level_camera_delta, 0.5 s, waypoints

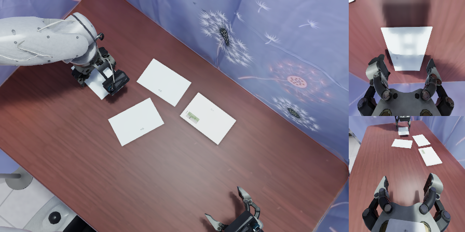R 130 850 -54, -59 34 73, 77 0 63, 100. L -228 936 318, 0 100 1, -71 1 -70, 100. Camera 956, 1 98 19, 100 -1 0

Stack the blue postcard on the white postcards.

R499501498500500500499 L502516500500500499501
